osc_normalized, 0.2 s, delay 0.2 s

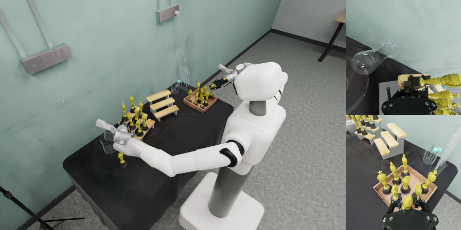R 463 -484 148, 60 59 -54, 70 -72 -1, 29. L 721 233 154, 74 -50 -45, 4 -63 78, 0. Camera -118 752 1115, 45 -57 -69, -78 -62 0

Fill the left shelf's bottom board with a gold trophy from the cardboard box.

[0.044, 0.091, 0.262, -0.023, 0.012, 0.036, 1.00, 0.000, 0.000, 0.000, 0.000, 0.000, 0.000, 1.00]
